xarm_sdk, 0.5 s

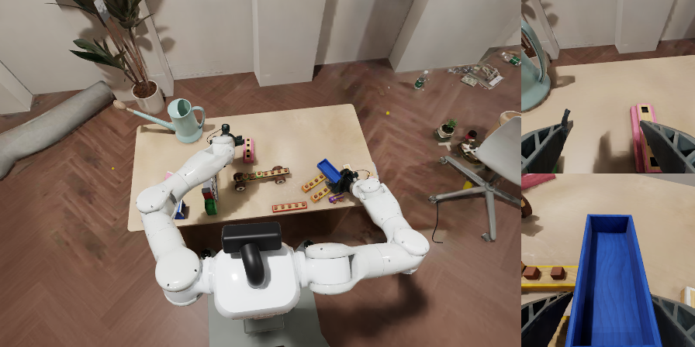R 469 -379 41, 62 41 -67, 55 -83 1, 67. L 646 95 171, 70 -4 -71, -6 -100 0, 69. Camera -138 -21 1304, 46 -1 -89, -6 -100 -2
right.set_servo_cartesian([469.3, -379.2, 41.1, 179.3, -48.2, 34.0])
right.set_gripper_position(693)
left.set_servo_cartesian([646.0, 95.1, 170.6, -180.0, -44.9, -3.2])
left.set_gripper_position(711)

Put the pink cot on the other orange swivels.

right.set_servo_cartesian([470.0, -379.0, 61.0, 179.1, -48.7, 34.2])
right.set_gripper_position(701)
left.set_servo_cartesian([648.3, 74.0, 151.2, -179.9, -44.9, -3.1])
left.set_gripper_position(715)
